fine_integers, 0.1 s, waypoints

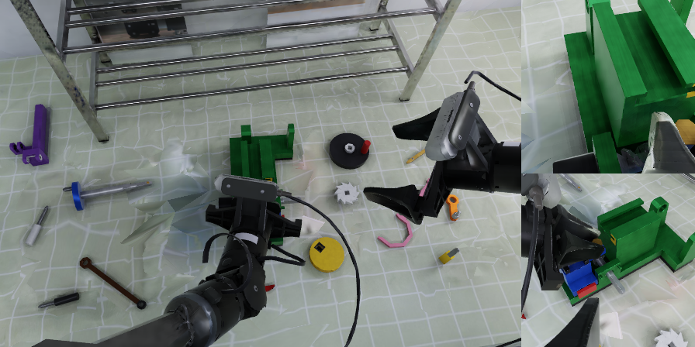R 335 -149 216, 49 65 -58, 81 -59 3, 100. L 372 20 84, 81 -27 -52, -31 -95 0, 23. Camera 92 59 676, 47 -7 -88, -14 -99 0
33459,-14942,21644,-22044,-11412,-11628,10035,37165,2025,8403,25793,-4142,14433,2305

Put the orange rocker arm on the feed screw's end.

33475,-14870,21736,-22108,-11441,-11616,10033,37214,1998,8615,25646,-4122,14556,2190
